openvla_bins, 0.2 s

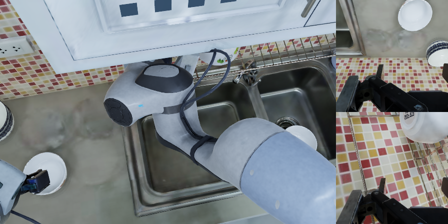R 15 -206 868, 34 -60 72, -20 70 68, 84. L -329 147 709, -10 -8 99, -98 20 -8, 88. Camera 1113, 0 -39 -92

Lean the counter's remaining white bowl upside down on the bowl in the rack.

128 127 129 127 128 128 244 128 128 128 128 128 128 255
